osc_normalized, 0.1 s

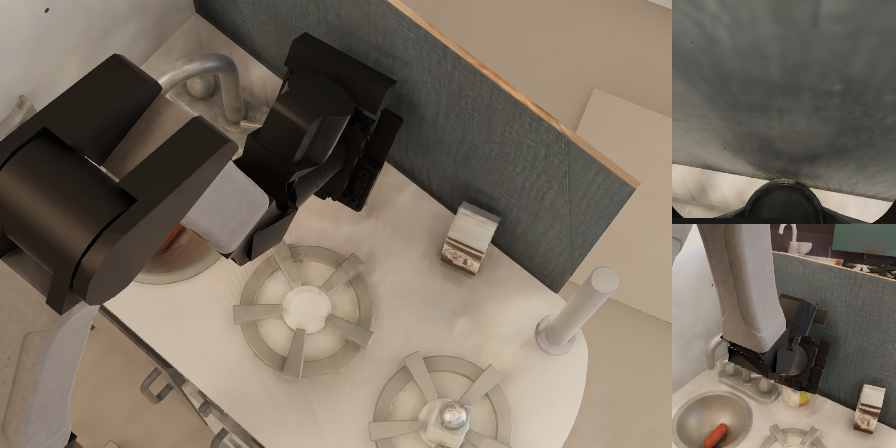R 423 16 47, 76 11 -64, 14 -99 0, 61. Camera 96 -246 1054, 25 20 -95, 63 -78 0

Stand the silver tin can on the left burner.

[-0.007, -0.022, 0.019, -0.002, 0.000, -0.008, -0.39]
